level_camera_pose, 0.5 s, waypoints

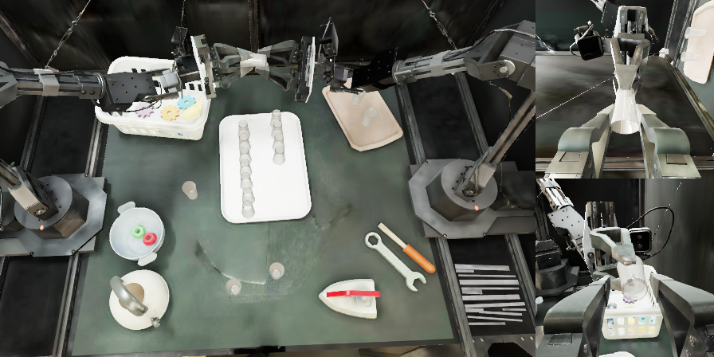R -10 588 538, -98 -17 10, 10 0 99, 45. L -40 588 537, 93 0 37, 0 100 0, 32. Camera 842, 0 91 41, 100 0 0
R497647384402483510510500599045 L490647384593500537500600500032

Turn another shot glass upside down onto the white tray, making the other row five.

R497647384402483510510500600034 L490647384593500537500600500027
